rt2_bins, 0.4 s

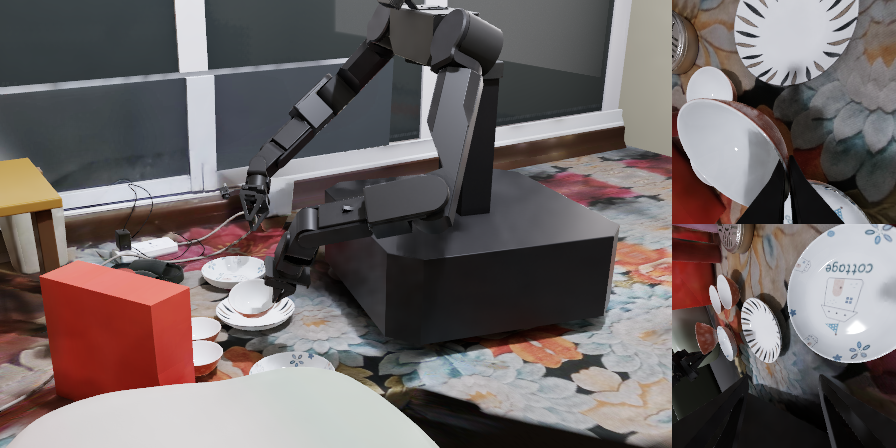R 507 -268 168, 31 65 -69, -29 -63 -72, 61. L 541 168 141, 24 -39 -89, -95 10 -30, 3. Base. Camera 884 1716 895, -28 -90 -34, -95 30 0

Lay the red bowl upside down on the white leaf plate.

0 128 173 144 154 111 137 98 122 117 146 95 146 132 255 128 128 128
